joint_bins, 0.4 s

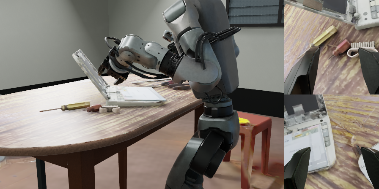R joints 0 -35 -40 -29 32 57 58, 246 -231 133, 72 54 -44, 47 -84 -26, 61. L joints 19 20 34 -50 12 12 -68, 198 189 112, 72 -42 -55, -69 -50 -52, 45. Camera -323 907 253, 48 -85 -21, -87 -49 0

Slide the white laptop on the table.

82 117 175 165 121 145 119 188 127 140 68 131 209 90 149 136
